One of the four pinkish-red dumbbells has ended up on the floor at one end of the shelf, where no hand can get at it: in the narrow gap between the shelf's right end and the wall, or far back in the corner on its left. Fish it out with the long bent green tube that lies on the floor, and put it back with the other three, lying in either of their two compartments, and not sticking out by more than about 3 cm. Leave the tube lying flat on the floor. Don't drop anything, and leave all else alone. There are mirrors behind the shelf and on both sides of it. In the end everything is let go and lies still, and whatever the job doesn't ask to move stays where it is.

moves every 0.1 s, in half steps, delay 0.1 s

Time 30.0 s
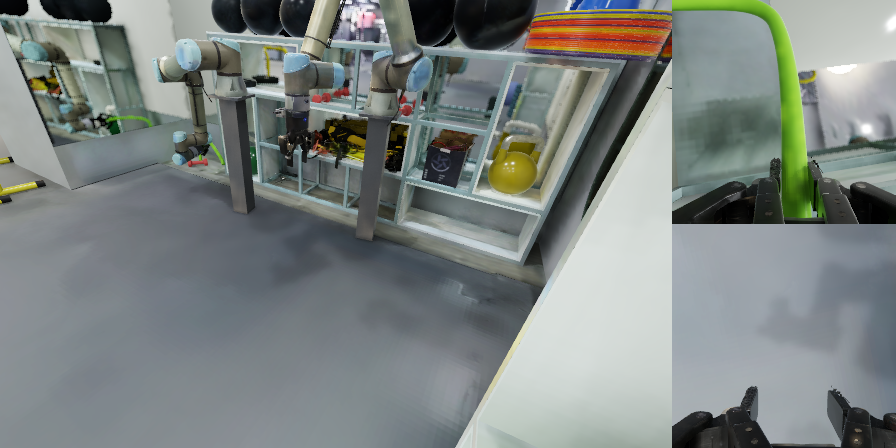C531 R475593499500600500566500575060 L292664773527492596511401488023

L525508461
L528506458497502499490
L532502454
L532498454496502500490
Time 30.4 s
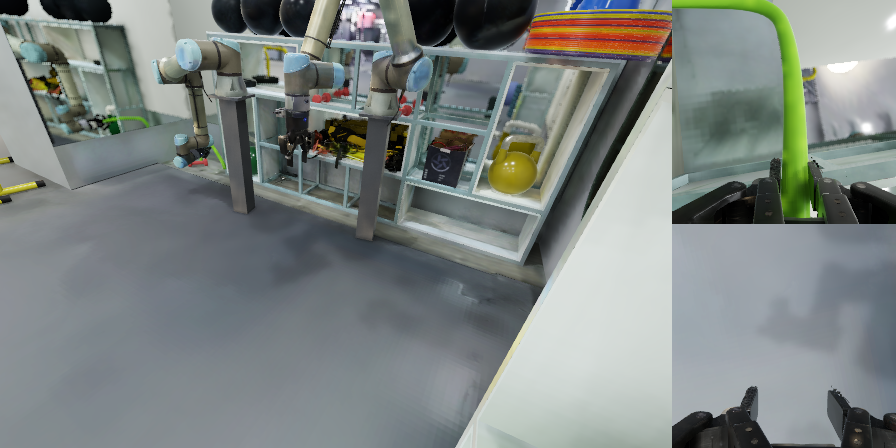C531 R475593499500600500566500575060 L296666766528492596510401489024

L535494455
L535490455496498502490
L537490454496498500490
L537488454495498498490
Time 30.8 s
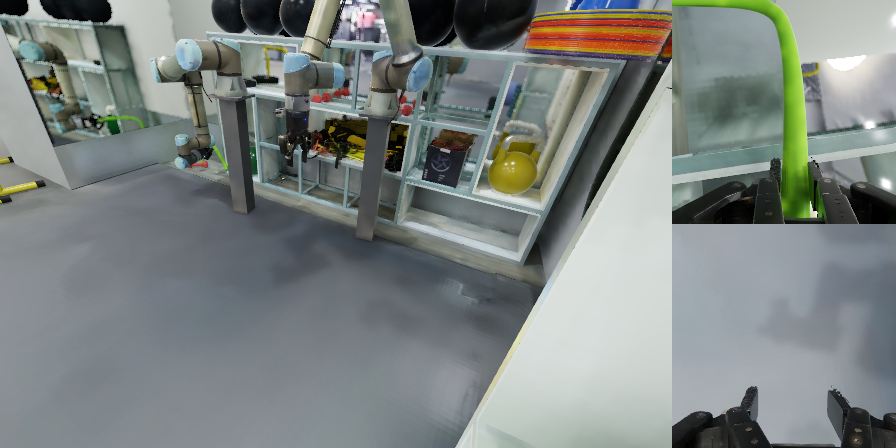C531 R475593499500600500566500575060 L303665758528494596510401491024

L537488454497498497490
L541490454
L542492456497498497490
L542492456
